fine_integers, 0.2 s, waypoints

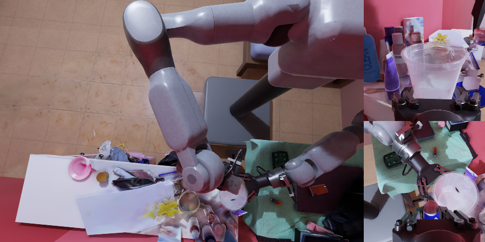R 444 -250 187, 12 45 -88, 96 -27 -1, 30. L 517 -223 75, 41 -84 -34, -90 -44 0, 81. Camera 359 -438 879, -16 -1 -99, -9 100 0
44438,-25029,18738,-22262,-16831,-5492,3041,51729,-22264,7465,18417,-11486,12897,8104

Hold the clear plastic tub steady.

44615,-24986,18806,-22235,-16913,-5493,1750,51635,-22243,7382,18443,-11490,12855,6842
